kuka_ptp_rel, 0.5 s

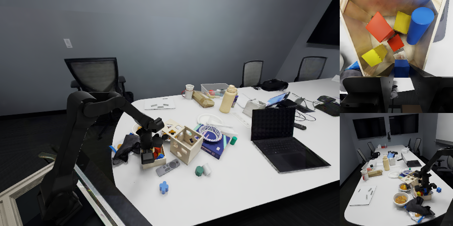R joints -4 125 68 -36 -3 35, 341 -15 59, -6 5 -100, -63 -77 0, 26. Camera 88 -341 643, 67 46 -59, 59 -81 3

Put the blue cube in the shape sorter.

PTP_REL {A1 0.46, A2 -13.53, A3 7.82, A4 -19.25, A5 0.88, A6 0.43}
GRIP(14.2)
